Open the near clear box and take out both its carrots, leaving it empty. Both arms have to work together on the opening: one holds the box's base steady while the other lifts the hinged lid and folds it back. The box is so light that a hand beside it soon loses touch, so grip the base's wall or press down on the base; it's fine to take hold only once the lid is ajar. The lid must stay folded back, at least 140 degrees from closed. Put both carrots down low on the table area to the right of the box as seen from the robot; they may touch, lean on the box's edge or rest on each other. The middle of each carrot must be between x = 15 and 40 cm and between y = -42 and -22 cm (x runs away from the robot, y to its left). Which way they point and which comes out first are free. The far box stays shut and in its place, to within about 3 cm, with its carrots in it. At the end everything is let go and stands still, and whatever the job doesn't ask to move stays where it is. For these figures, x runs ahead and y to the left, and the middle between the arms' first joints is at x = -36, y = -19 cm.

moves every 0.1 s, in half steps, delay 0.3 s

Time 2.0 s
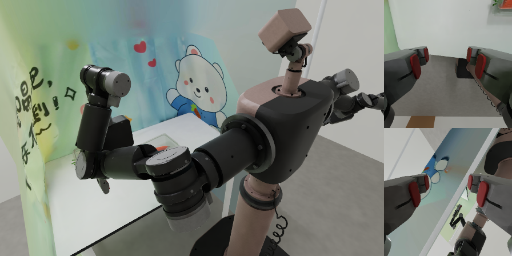C534 R658669503408537514503541409105e700615466 L433652383498600502576500565106e433600350

R484510393462558540500e479518380
R480496408470556536500e472508385
R479484423477554534500e466500393
R481478437481550531500e462496402
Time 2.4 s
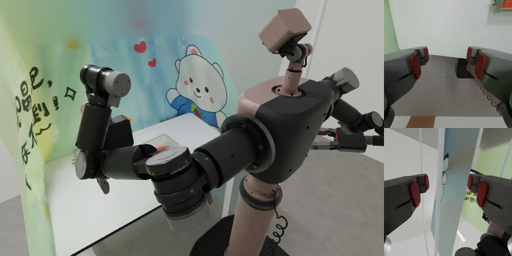C534 R657675478413519545455504411105e697624441 L433652383498600502576500565106e433600350

R484474450486546526500e461490415
R487472462489542523500e462488429
R489472472493536520500e460490438
R491474480497530515500e463492449
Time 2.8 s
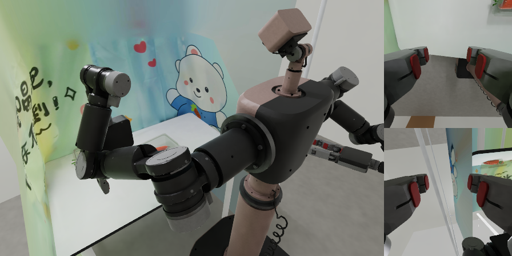C534 R652671463432510572428478434105e690623420 L433652383498600502576500565106e433600350

R495478487498524511500e470492462
R498484492500516508500e479494474
R501490496501508504500e486498485
Re497498495
